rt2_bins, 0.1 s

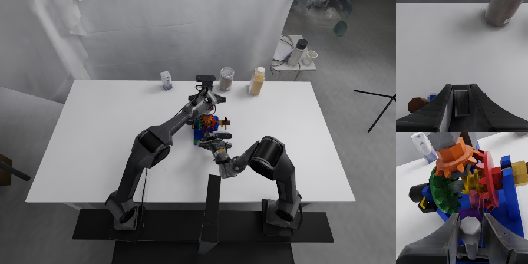R 339 -39 70, 91 26 -33, 13 -92 -36, 23. L 470 -25 171, 65 -6 -75, -8 -100 1, 14. Camera -173 38 927, 52 -2 -85, -1 -100 2

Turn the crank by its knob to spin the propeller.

0 128 128 128 128 128 128 200 128 128 128 128 128 128 255
